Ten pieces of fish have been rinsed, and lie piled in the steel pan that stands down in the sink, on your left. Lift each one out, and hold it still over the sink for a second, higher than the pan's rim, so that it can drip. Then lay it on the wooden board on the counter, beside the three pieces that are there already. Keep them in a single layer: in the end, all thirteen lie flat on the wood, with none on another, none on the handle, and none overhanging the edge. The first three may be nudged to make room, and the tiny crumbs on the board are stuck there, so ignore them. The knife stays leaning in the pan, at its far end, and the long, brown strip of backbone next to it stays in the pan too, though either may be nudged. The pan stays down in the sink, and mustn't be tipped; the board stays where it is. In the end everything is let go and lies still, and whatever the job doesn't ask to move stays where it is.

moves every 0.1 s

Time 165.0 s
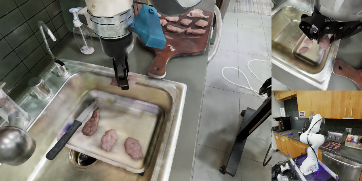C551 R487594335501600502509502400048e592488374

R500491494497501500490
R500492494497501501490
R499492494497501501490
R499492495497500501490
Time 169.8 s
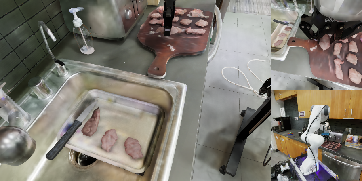C551 R524593394501600499483499402048e620458394

R496514499
R495515500
R493515500
R492515499
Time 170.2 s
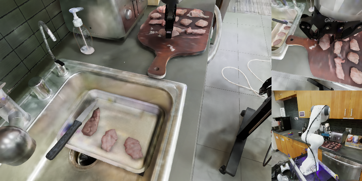C551 R526595395501600499482499402048e619459394

R492515499
R491515499
R491515499
R491512499
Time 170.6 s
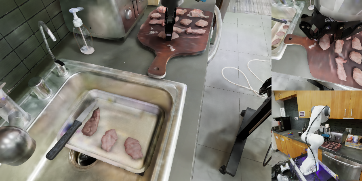C551 R526598395501600498482498402048e617460394

R491509498
R491506498
R491505498
R491505498
R491505498
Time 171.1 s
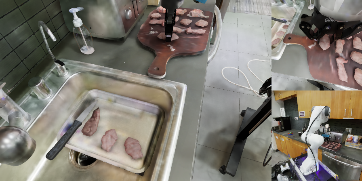C551 R526599395500600498482498402048e617460395

R491504499
R492503499
R493502500
R496501500
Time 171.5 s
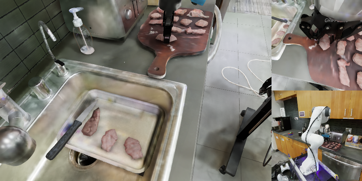C551 R524600394500600498485498401048e615461395

hold
hold
hold
R502499500
